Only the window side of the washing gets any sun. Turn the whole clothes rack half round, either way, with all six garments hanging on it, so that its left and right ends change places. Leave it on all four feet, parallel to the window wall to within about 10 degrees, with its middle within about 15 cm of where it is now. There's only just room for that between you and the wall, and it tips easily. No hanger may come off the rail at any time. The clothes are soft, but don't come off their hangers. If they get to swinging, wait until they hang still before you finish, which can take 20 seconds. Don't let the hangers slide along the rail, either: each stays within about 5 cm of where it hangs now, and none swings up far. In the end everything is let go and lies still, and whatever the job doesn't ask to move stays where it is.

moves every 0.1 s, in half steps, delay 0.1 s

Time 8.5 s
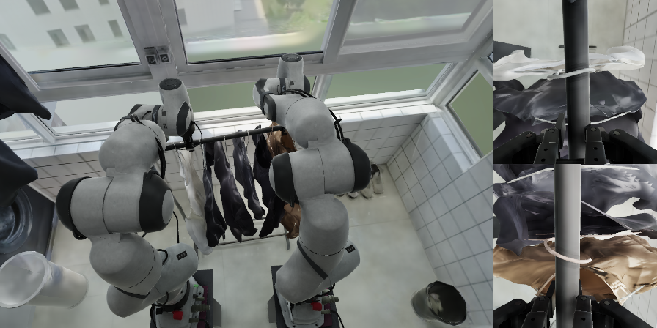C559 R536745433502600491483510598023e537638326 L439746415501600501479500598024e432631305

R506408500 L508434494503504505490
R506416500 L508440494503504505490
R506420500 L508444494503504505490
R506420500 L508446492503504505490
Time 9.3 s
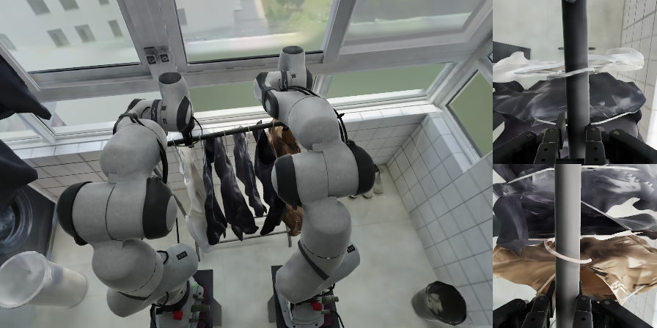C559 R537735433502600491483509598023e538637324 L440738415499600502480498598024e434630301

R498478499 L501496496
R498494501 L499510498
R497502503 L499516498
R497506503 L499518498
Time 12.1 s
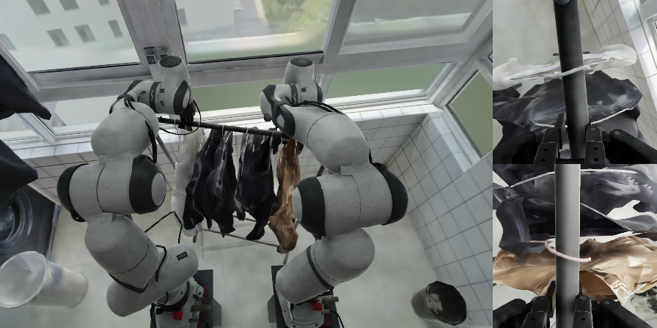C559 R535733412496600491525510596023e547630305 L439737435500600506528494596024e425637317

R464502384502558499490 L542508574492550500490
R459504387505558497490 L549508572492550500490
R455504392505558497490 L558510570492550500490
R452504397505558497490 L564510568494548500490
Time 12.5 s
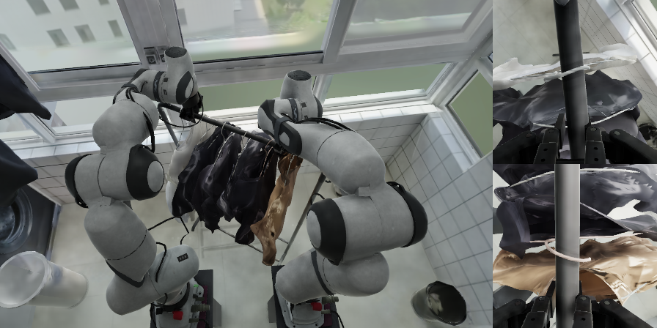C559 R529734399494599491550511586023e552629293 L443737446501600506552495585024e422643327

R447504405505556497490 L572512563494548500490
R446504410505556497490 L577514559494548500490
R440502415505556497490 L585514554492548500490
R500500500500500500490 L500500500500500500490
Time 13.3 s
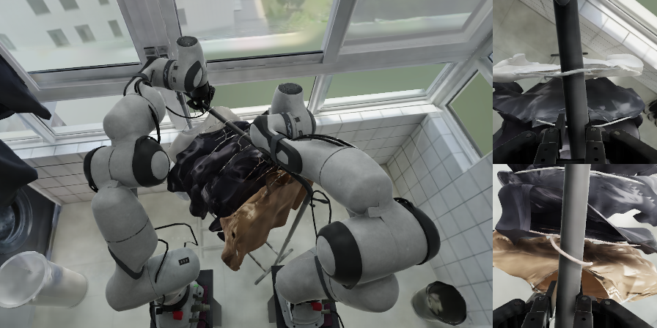C559 R521734390493599493566510574024e555629285 L451737458503600506573494568024e422652339

R532502511 L486500475
R539504515 L490502476
R537504510 L492504477
R530504504497506497490 L492506477
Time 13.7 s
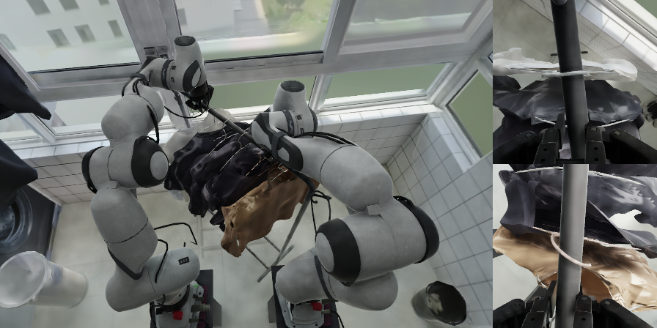C559 R523733392492599493565510576024e555629286 L450737458503600507572493569025e421651338

R525504499497506497490 L490506476
R521504498497506497490 L491504479
R519502497497506497490 L493504481
R519502497497506497490 L497502487
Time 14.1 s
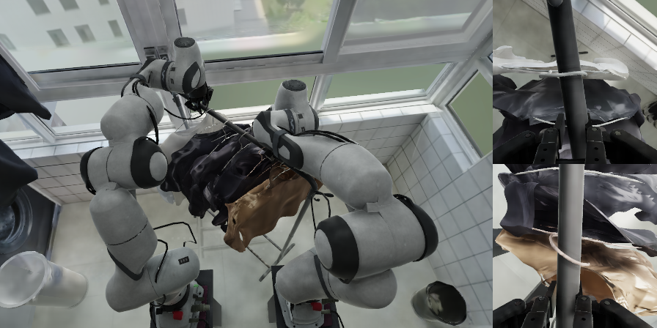C559 R524734393492599493565511575024e555629287 L449737456502600507572494569026e421650337

R518500497497504497490 L500502492
R514500495
R513498497
R513498499 L503500503
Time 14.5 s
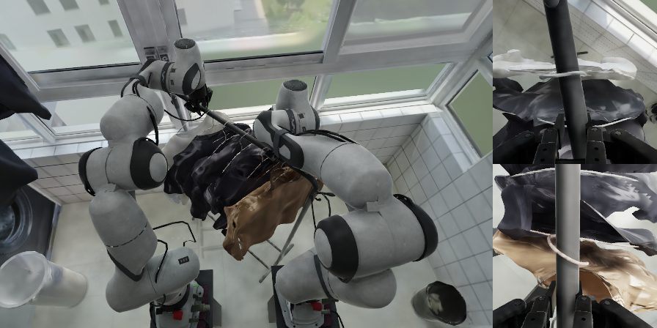C559 R524734392492599492565511575023e555629287 L449737455501600506573495569026e422649336

R513498499 L503500503
R513498499 L503498505
R511498499 L503498505
R511498499 L501498504
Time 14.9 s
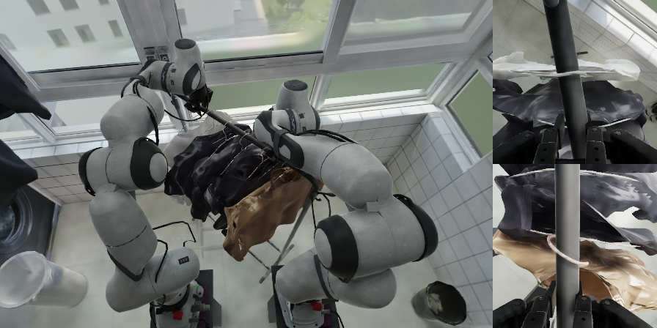C559 R525734392492599492565511575023e555629287 L449738455502600506573495569026e422649336

R508498500 L499498504
R506498500 L499498504
R506500500 L497498503
R504500499 L495498503
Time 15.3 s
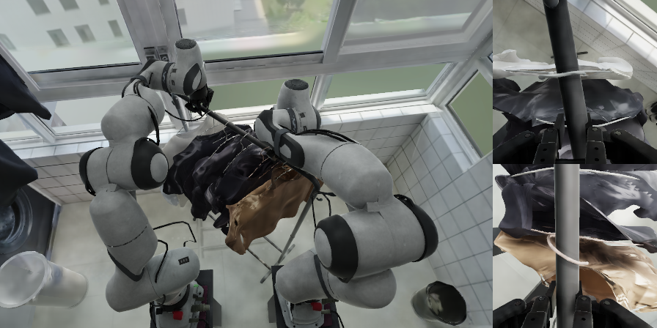C559 R526734392493599491566511575023e555629287 L450737455502600506573495569026e422649336

R504502499 L495498505
L495500503
R502502499 L495500503
R502502499 L495500503
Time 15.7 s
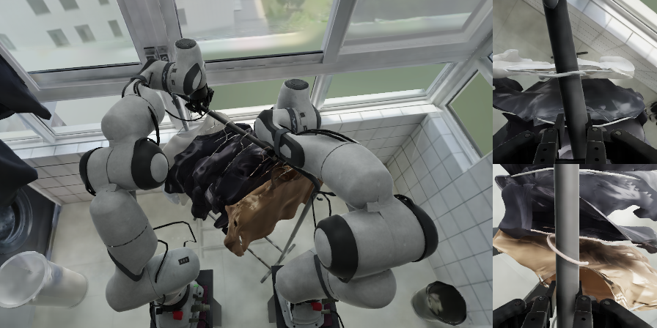C559 R526734392493599491566511575023e555629287 L450737455502600506573494568026e422649336

R502502499 L495500503
R502502499 L495500503
R502502499 L493500502
R502502499 L493502502
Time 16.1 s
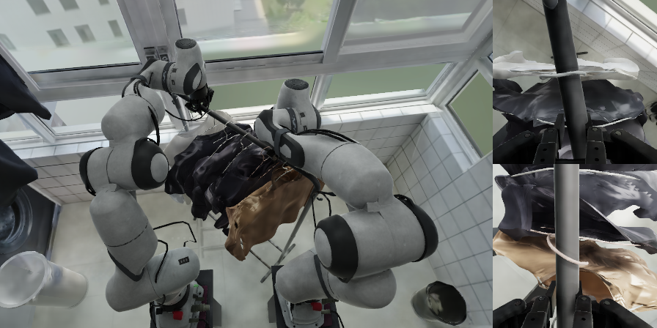C559 R526734392493599491566511575023e555629287 L450737455502600506573494568026e422649336

R502504499 L493502502
R502504499 L493502502
R502504499 L493502502
R502502499 L493502502
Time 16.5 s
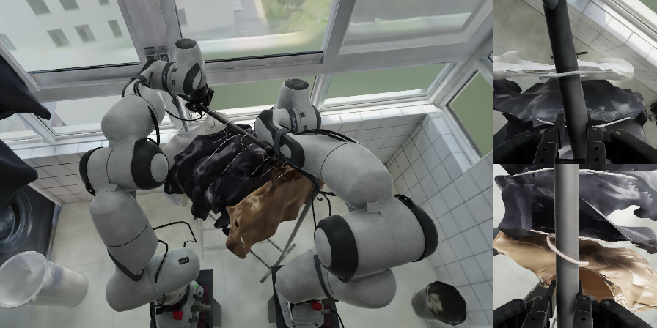C559 R526734392493599491566511575023e555629287 L450737455502600506573494568026e422649336

R502502499 L493502502
R502502499 L495502503
R503502497 L496502501
R503502497 L496502501
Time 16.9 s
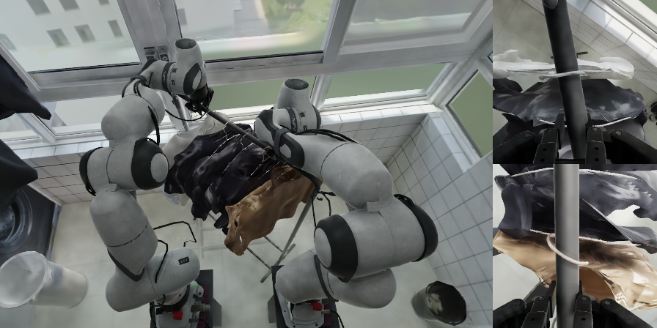C559 R526734393493599491566511575023e555629287 L450737455502600506573494568026e422649336

R503502497 L496502501
R503502497 L496502501
R503502497 L496502501
R503502497 L496502501
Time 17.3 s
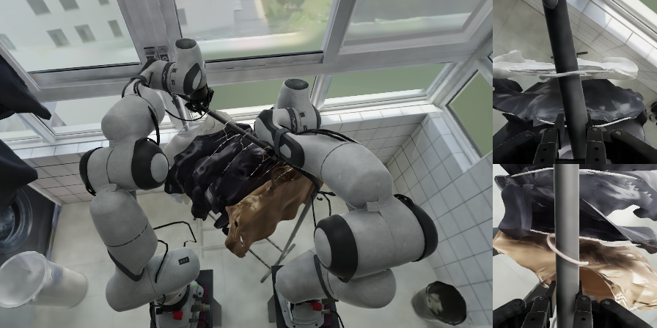C559 R526734393493599491566511575023e555629287 L450737455502600506573494568026e422649336

R503502497 L496502501
R503502497 L496502501
R503502497 L496502501
R503502497 L496502501
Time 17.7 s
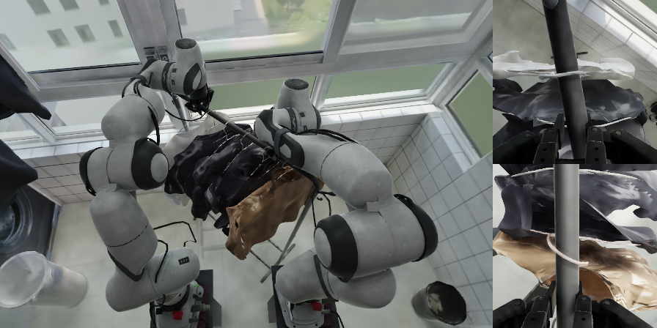C559 R526734393493599491566511575023e555629287 L450737455502600506573494568026e422649336

R503502497 L496500501
R503502497 L496500501
R503502497 L496502501
R503502497 L496502501
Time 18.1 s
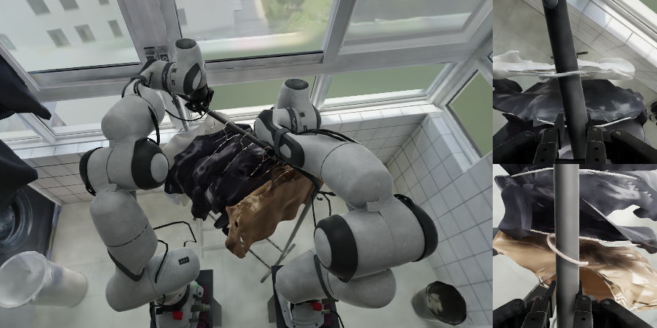C559 R526734393493599491566511575023e555629287 L450737455502600506573494568026e422649336

R503502497 L496500501
R503502497 L496502501
R503502497 L496502501
R503502497 L496502501
R503502497 L496500501
R503502497 L496500501
R503502497 L496500501
R503502497 L496502501
R503502497 L496500501
R503502497 L496500501
R503502497 L496500501
R503502497 L496500501
R503502497 L496500501
R503502497 L496500501
R503502497 L496500501
R503502497 L496500501
R503502497 L496500501
R503502497 L496500501
R503502497 L496500501
R503502497 L496500501
R503502497 L496500501
R503502497 L496500501
R503502497 L496500501
R503502497 L496500501
R503502497 L496500501
R503502497 L496500501
R503502497 L496500501
R503502497 L496500501
R503502497 L496500501
R503502497 L496500501
R502502494501504498490 L497502503
R498502491 L498502506498498501490
R494500486502508499490 L502502509
R489500480503510497490 L505502512496496501490
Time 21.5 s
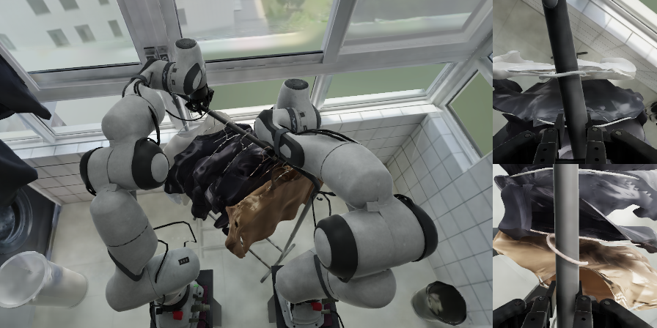C559 R526734393493599491566511574024e555629287 L450737455502600506573494568026e422649336

R483500470505514497490 L510504515494498500490
R477500463505516497490 L517506519492500500490
R468500452506520500490 L527510524492502500490
R463500446506522500490 L535514530492506500490
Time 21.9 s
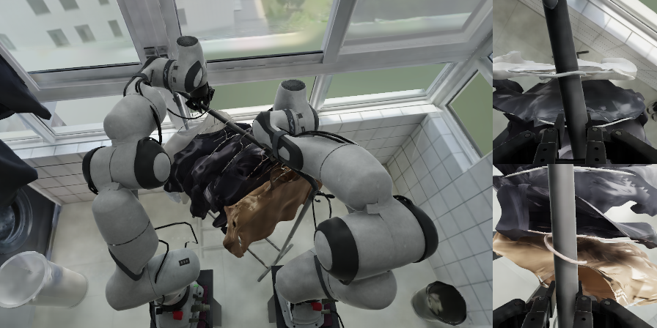C559 R524733391495600492572509569024e555629285 L450736457501600505576496565026e424651338

R456502442508526502490 L542518535492510498490
R450504441508528502490 L550522537494514498490
R440506438508532502490 L556522538494520498490
R432508438507536504490 L562524540494524498490
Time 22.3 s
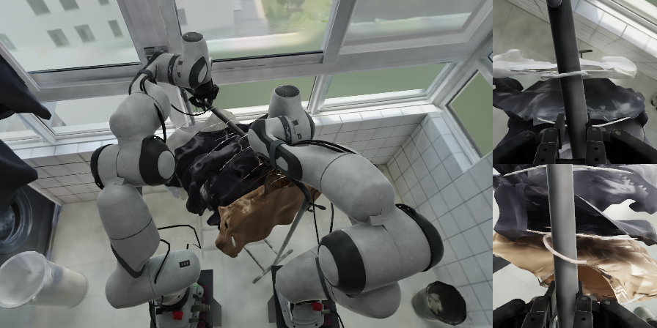C559 R520733385496600493580508560024e556629281 L455736459501600504581497558025e425654341

R422508437507540504490 L568522538496530499490
R416510437507542506490 L575522537496534499490
R415510441507542506490 L576522531496534499490
R415512447508542508490 L578524526494534498490
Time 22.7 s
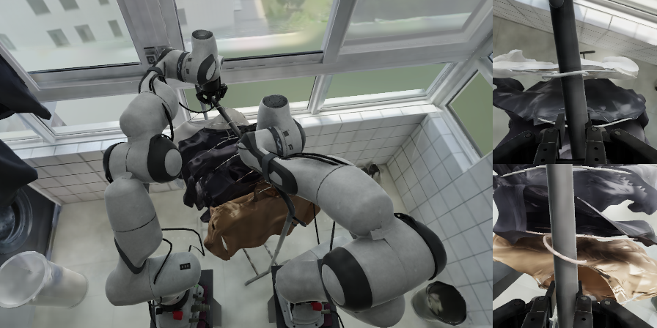C559 R511734378497600495591505542024e556630275 L463737464501600504591498541025e429660346

R419512455508538508490 L575526521494530498490
R424512460508534508490 L570528515494528498490
R430512466506530508490 L566528510493522496490
R436512470506528508490 L562530507493520496490
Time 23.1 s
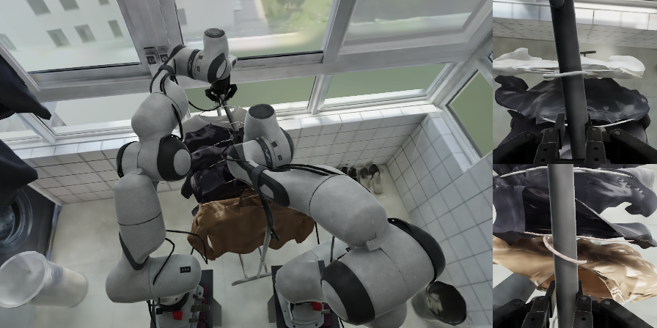C559 R500735372496600497598505521024e555630272 L472738467500600503598499520025e434666351

R440514475506526508490 L557530503493516496490
R446516477504522507490 L553532502493514496490
R451518480504520507490 L548532501495510496490
R457520482504516507490 L542532499495506496490
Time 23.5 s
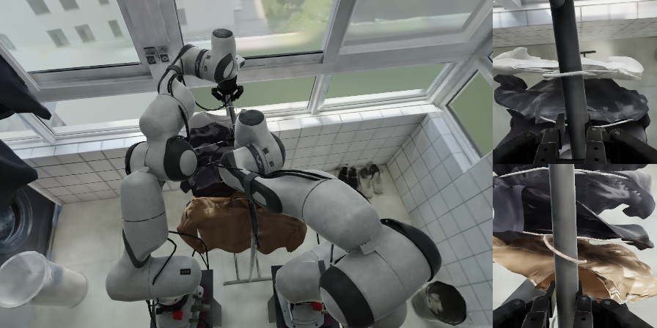C559 R494736370496600499599504510024e553630272 L478739467501600503600499508025e437669352

R463522486502512507490 L535534499495504496490
R466524487502510507490 L530534498495500496490
R472520488502506507490 L525530499495498496490
R478518490502504507490 L521528500495494495490
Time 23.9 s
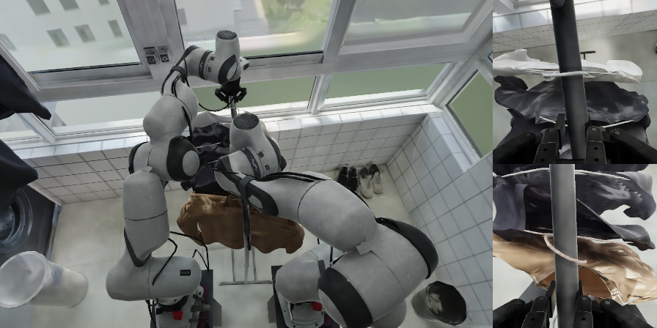C559 R492737369496600500600504505024e553630272 L480741467501600502600499503025e438670353

R482514491502504509490 L521524500495494495490
R482512491502502509490 L519522499495492495490
R484510491502502509490 L519520499495492495490
R484510491502502509490 L519520499495492495490
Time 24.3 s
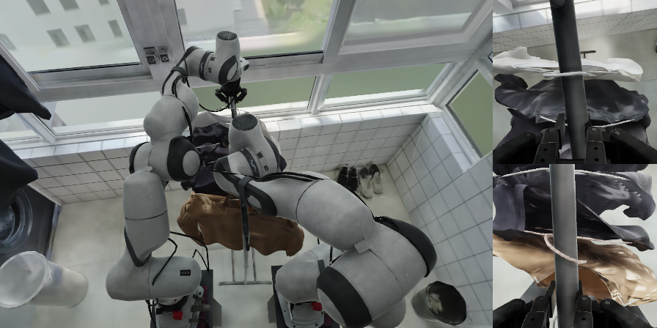C559 R491738369496600500600504504024e552630272 L481741467501600502600499502025e439671353

R484510489502502507490 L519520499495492496490
R488506490 L515516498497492497490
R490500491 L511510499499494498490
R489496493 L506504500499494498490
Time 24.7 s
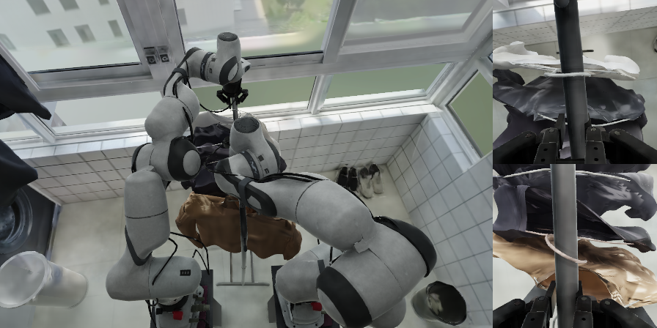C559 R491740369494600500600506502024e552630272 L482744467502600500600498503024e439673355

R488496492 L504498499
R489496493 L502494501
R491496493 L502492501
R494496492 L502492501
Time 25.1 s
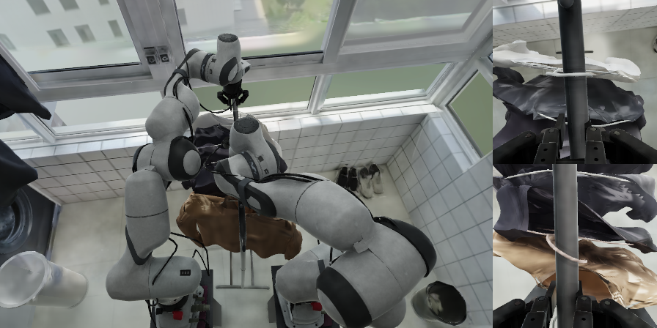C559 R490740369493600501600507502024e552630272 L483745467503600500600497505024e439674355

R496506493 L502504499
R498516491 L501516498
R498528491 L501530498
R498538491 L499542498
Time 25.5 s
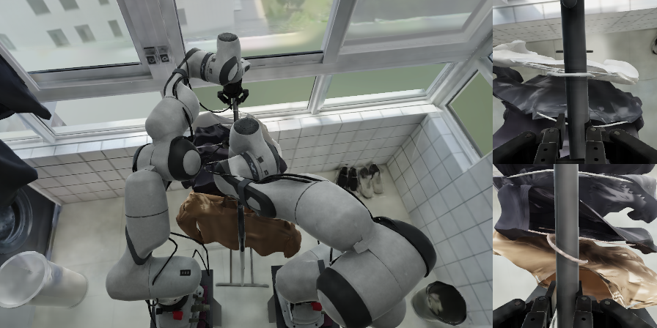C559 R489741369493600502600507502024e552630272 L483744467503600500600497506024e439675355

R500532494 L501540498
R499532496 L498542499
R499530496 L498540501
R499528498 L495536503
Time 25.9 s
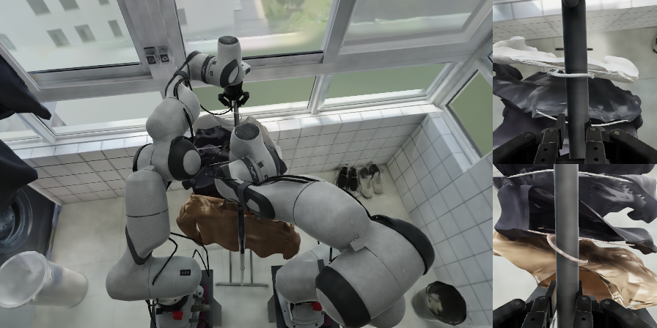C559 R490744369493600502600507502024e552630273 L484748466503600499600497507024e439675356

R497522497 L495530503
R496522499 L493528504
R496522499 L493528504
R496522499 L493526504
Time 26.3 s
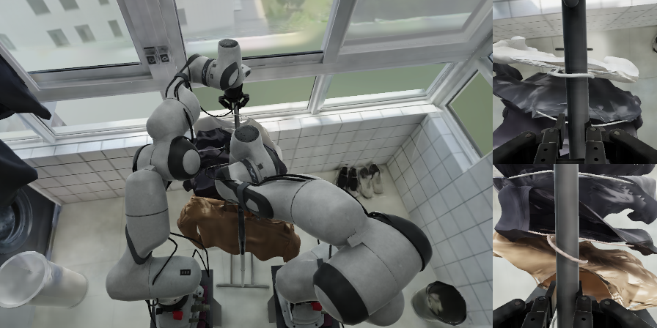C559 R490747368493600502600507502024e551630275 L484751466504600498600496507024e438676356

R497522497 L493526504505502504490
R499522496 L494526500
R500522494 L494526500
R500522492 L492524498
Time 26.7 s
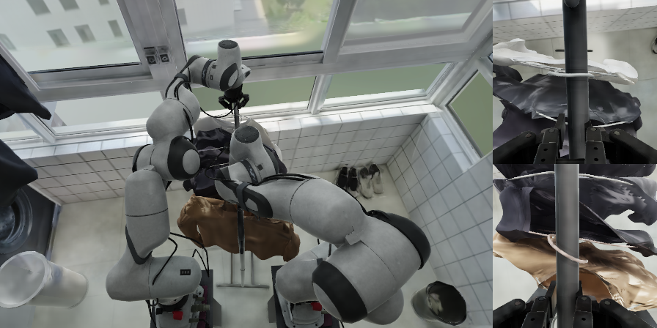C559 R489748369492600503600508502024e550629275 L484752467504600500600496507024e438676356

R503522490 L493524496
R503522490496496499490 L493524496
R503522490494496498490 L493524494
R504520487494496498490 L494522492
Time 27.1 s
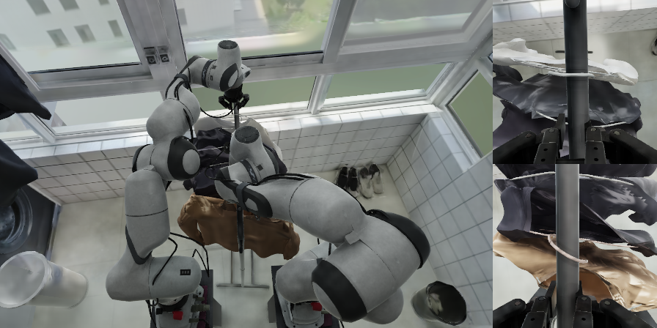C559 R489748370492600504600508502024e550629276 L484752468504600501600496507024e438676356

R504520485492496498490 L495522488
R507520481492498498490 L497520487
R507520481493498496490 L498520485
R509520482493498496490 L500518485
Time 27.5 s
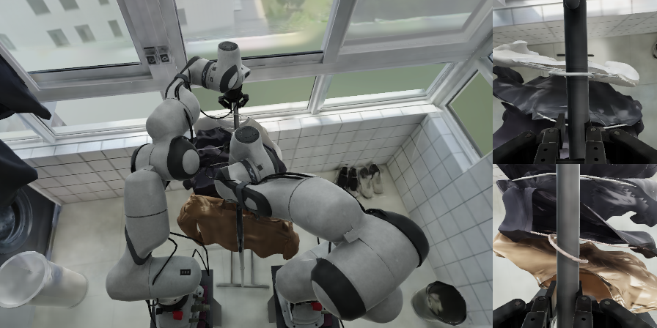C559 R488748371491600504600509503024e550629276 L483753469503600503600497507024e438675355

R509520482493498496490 L500518485494502500490
R509520482493498496490 L500518485494502500490
R509520482493498496490 L502518486494502500490
R509520482493498496490 L504518487494502500490
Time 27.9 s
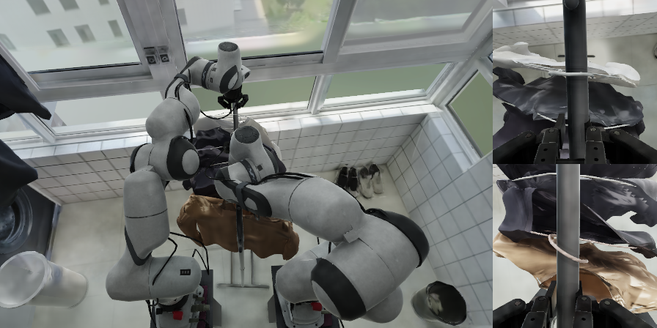C559 R488748371491600504600509503024e550629276 L482753468502600503600497507024e438674355

R511520482493498496490 L506518487494502500490
R511520482493500496490 L506518487494502500490
R511514482493500496540 L506512487494502500540
R511508482493500496540 L506506487494502500540
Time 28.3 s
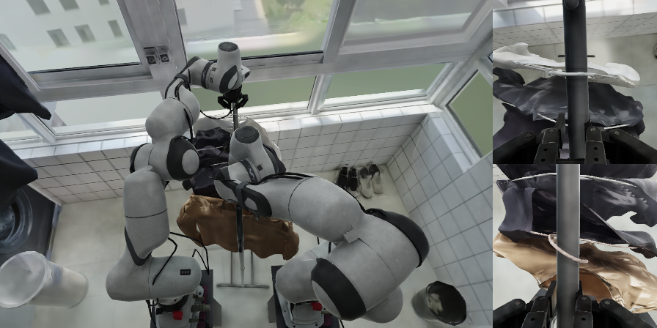C559 R488748370491600504600509503024e550629276 L482753468502600503600498507024e438674355

R511498482493500496540 L504496487494502500540
R511490489495500496537 L505480497499502498537
R514480494497500497528 L500460506501500496528
R516474496497500497519 L498446508501500496519
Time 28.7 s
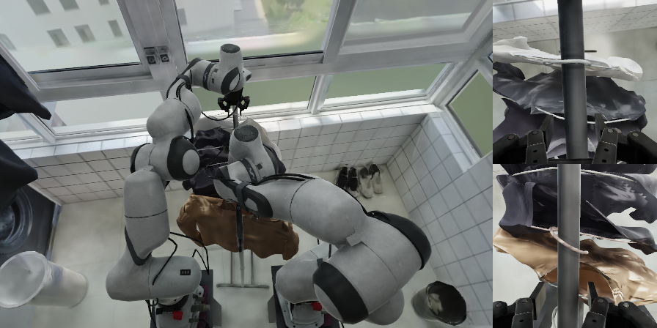C559 R488745369492600502600508503060e551630274 L483754466501600500600499506060e438673355

R519460505497500497510 L494428500501500496510
R524450517 L491416493
R534442534 L484406481500500492500
R545440548 L478402467500500492500
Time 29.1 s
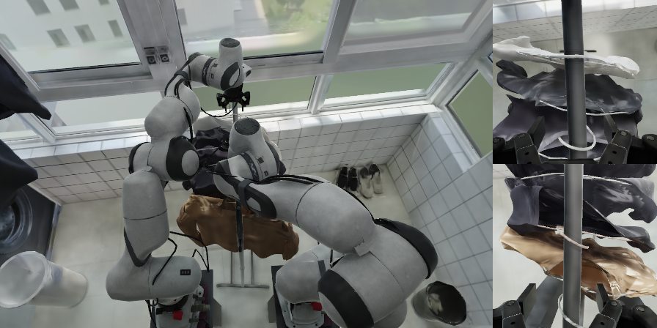C559 R488736369490600501599510504071e553630271 L483744464501600500600499506070e437668352

R559454566499500498500 L464414449499500489500
R567468579 L454428433499502489500
R561490565498500493500 L459450445500502492500
R561508571496500493500 L458466443503502490500
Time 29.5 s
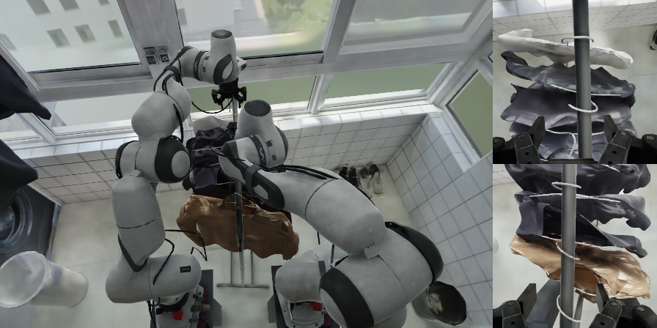C559 R493727376487599502599513504071e554630271 L479735457505600498600495506070e433660346

R561522579494500490500 L459478439505502489500
R563528582494500490500 L463482440505502489500
R566530591494502490500 L456480434507500489500
R567530595494502492500 L453476431509500490500
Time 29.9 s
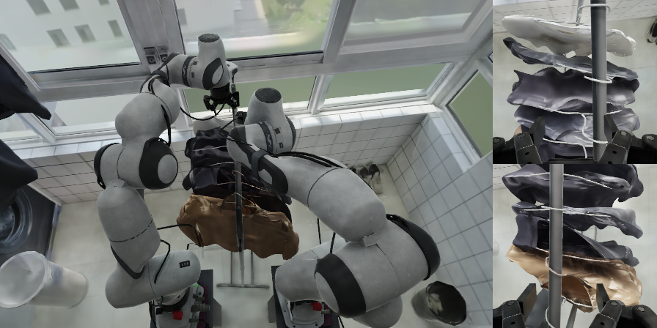C559 R499725385486599502599514505071e553629276 L473733446509600496599492507070e428650337

R564530590494500492500 L457474436511502491500
R561532596496500493500 L458472433511502491500
R558534597494500492500 L461472429511502491500
R550534589494500492500 L470472442513502491500
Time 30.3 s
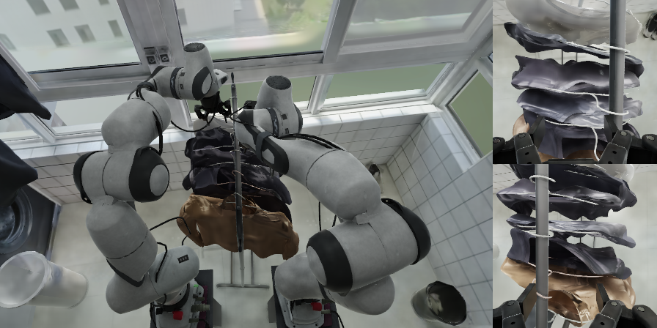C559 R506724398485599502599515505071e550628285 L466733433514599495599486507070e426640323

R547536594494500492500 L475472439513502491500
R541536599494502492500 L480470436513502491500
R537536585494502492500 L489470451514502494500
R529538591493502494500 L494468446514502494500
